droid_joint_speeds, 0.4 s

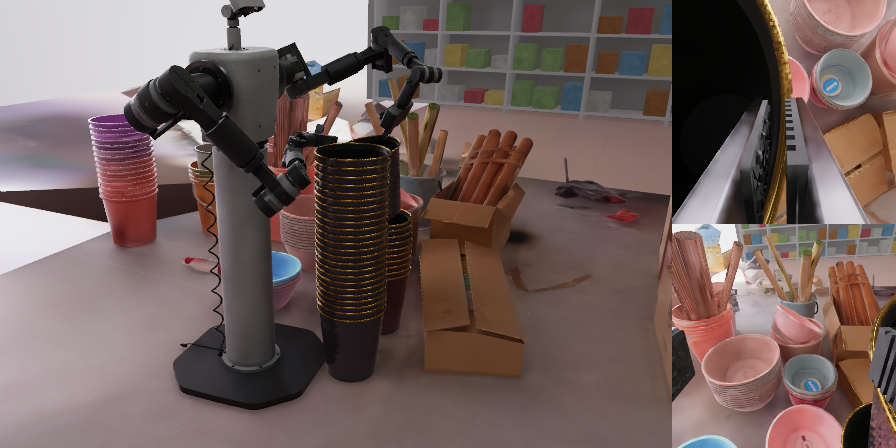R joints -56 114 156 81 -31 -26 -102, 148 375 790, -4 98 -17, 100 3 -6, 79. L joints -29 44 41 -99 66 -100 -31, 356 483 799, -45 28 -85, 23 95 19, 7. Camera 953 -1671 1252, -33 88 -34, 94 35 0

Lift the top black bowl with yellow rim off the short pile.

[0.16, -0.19, -0.25, 0.13, 0.20, 0.71, 0.91, 0.01, 0.00, 0.00, 0.00, 0.00, 0.00, 0.00, 0.00, 1.00]
